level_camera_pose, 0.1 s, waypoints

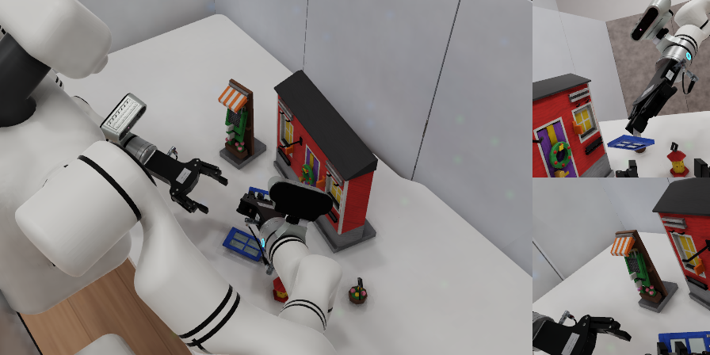R -20 840 728, -25 42 87, 90 42 6, 12. L -100 862 759, 86 15 -49, -51 22 -83, 61. Camera 989, 0 73 68, 100 0 0
R495710432475542587590542506012 L475716440586515451449522417061

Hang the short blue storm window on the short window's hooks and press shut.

R498710431484548586598520507009 L475716440586515452449523417062
